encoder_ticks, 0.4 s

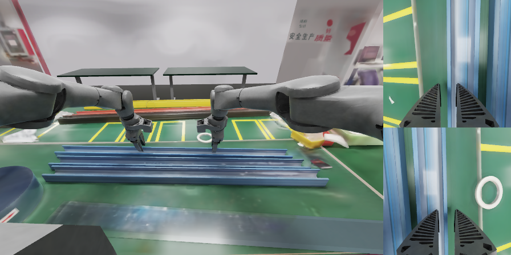R joints 1 -7 -106 -48 21 -40 53, 452 -70 47, 29 0 -96, 96 -2 29, 37. L joints -8 37 121 -53 -24 10 -50, 459 333 46, 30 -1 -95, -95 2 -30, 37. Base. Camera -240 30 576, 87 3 -50, 2 -100 -1
2061,1966,841,1505,2290,1597,2650,37,1958,2466,3421,1444,1773,2162,1476,37,0,0,2048

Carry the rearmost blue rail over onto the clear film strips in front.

2045,1987,841,1548,2286,1615,2647,15,1979,2446,3417,1483,1773,2147,1478,15,0,0,2048
